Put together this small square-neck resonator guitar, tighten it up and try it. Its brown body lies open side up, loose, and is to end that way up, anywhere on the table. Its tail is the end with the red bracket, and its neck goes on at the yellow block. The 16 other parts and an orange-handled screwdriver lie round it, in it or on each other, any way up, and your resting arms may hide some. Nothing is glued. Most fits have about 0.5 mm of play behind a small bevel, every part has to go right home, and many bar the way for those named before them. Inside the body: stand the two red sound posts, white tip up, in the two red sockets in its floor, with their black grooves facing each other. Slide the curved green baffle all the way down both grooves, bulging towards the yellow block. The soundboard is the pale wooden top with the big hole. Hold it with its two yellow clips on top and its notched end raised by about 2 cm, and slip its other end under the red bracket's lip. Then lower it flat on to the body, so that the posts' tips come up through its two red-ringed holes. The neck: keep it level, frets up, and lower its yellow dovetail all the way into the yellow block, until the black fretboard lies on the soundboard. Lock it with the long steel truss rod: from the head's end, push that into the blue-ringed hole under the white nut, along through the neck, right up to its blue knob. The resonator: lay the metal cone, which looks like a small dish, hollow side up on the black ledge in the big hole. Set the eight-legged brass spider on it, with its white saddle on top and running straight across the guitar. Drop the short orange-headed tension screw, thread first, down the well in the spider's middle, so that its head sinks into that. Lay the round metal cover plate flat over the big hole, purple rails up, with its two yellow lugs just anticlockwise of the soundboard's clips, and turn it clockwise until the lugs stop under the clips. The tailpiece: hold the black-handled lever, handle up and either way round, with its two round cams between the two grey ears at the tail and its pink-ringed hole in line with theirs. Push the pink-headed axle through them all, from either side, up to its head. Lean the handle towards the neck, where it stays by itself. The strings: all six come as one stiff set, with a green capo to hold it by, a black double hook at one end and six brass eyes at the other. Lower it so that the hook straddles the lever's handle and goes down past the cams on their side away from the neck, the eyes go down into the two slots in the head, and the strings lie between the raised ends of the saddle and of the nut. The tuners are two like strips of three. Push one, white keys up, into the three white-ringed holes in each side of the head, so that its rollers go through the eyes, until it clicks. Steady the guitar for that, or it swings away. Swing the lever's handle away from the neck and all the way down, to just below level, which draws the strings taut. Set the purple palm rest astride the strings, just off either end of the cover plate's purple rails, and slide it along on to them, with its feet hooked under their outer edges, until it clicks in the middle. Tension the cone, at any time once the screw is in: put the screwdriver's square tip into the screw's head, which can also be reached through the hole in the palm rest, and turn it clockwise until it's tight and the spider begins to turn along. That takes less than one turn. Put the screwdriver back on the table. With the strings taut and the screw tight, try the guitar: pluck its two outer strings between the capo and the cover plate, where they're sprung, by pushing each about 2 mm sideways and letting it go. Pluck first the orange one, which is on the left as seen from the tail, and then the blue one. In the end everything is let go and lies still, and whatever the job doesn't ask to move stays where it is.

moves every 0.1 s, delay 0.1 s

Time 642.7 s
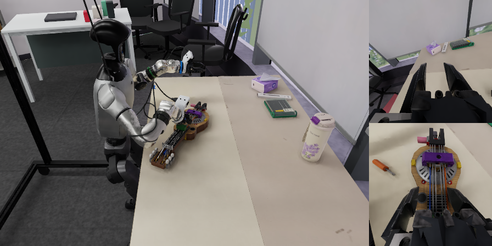C536 R500678497532571563590499456057e468646430 L526649576597514521516530406035e441658557

R497501501
R498500500
R498500500
hold
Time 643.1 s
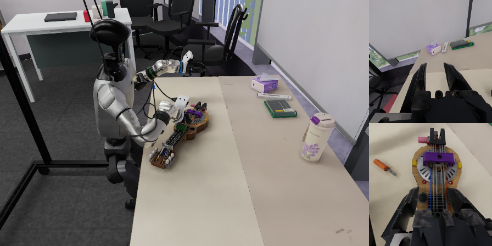C536 R499678497532571563590499456058e468646430 L526649576597514521516530406035e441658557

hold
R499495500
R498490500
R499491500
R500494501
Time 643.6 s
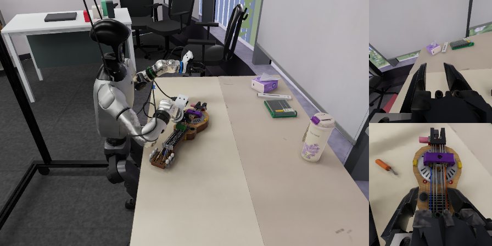C536 R499677497530572562590500456058e469645430 L526649576597514521516530406035e441658557

R501496502
R501496502
R501496502
R502496502
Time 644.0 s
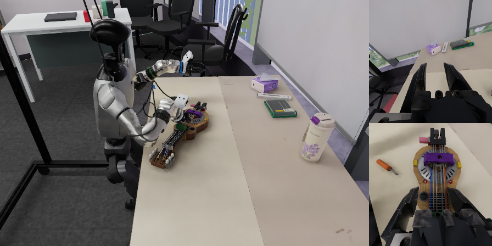C536 R499676496531572562590500456058e469645430 L526649576597514521516530406035e441658557

R501497502
R501497502
R503499499
R503500499
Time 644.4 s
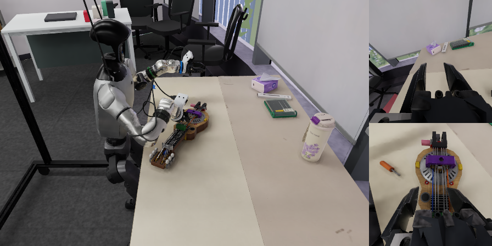C536 R498676497530571564590501457058e469645430 L526649576597514521516530406035e441658557

R503500499
R503500498
R501501499
hold
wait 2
